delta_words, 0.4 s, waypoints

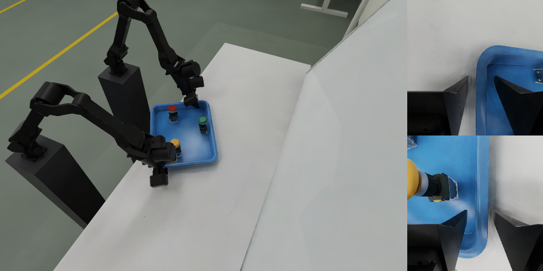R -144 849 513, 30 91 28, 12 26 -96, 40. L -29 849 848, 47 86 -18, 11 -26 -96, 40. Camera 874, 0 79 61, 100 0 0

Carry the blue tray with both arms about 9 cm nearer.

R left 20 up 62 near 18 tipaway 0 close 1 L left 30 up 58 away 12 tipaway 0
